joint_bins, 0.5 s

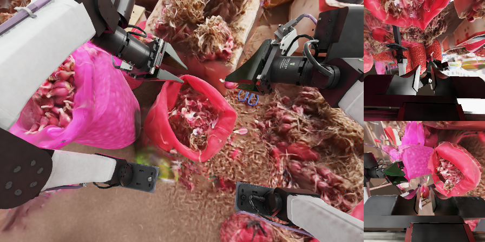R joints 6 81 53 -24 -48 34, 292 -59 480, 33 79 -52, 0 -55 -83, 29. L joints -4 91 74 -68 38 -84, 279 80 502, 4 -62 -78, 98 -13 15, 31. Camera 59 4 871, 26 13 -96, 17 -98 -8

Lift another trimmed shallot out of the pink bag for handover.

91 154 159 79 141 75 0 148 119 148 99 96 133 93
